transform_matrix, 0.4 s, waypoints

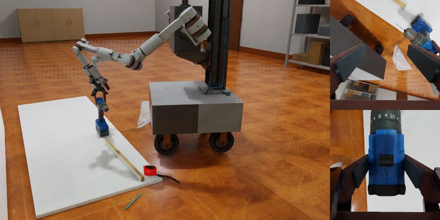R 638 -132 283, -11 23 -97, 92 39 -1, 56. L 581 73 441, -42 -32 -85, 78 -61 -16, 73. Base. Camera 352 1911 960, -8 -94 -34, -100 9 0
right matrix: -0.379 0.919 -0.109 0.638 0.890 0.395 0.229 -0.132 0.253 -0.011 -0.967 0.283; gripper: 0.056
left matrix: 0.466 0.781 -0.416 0.581 0.729 -0.605 -0.319 0.073 -0.501 -0.155 -0.852 0.441; gripper: 0.073
base: 0.000 0.000 0.000

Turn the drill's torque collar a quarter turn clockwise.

right matrix: -0.380 0.919 -0.110 0.639 0.888 0.395 0.235 -0.129 0.259 -0.009 -0.966 0.274; gripper: 0.014
left matrix: 0.467 0.780 -0.416 0.581 0.728 -0.606 -0.319 0.073 -0.501 -0.154 -0.852 0.441; gripper: 0.074
base: 0.000 0.000 -0.001
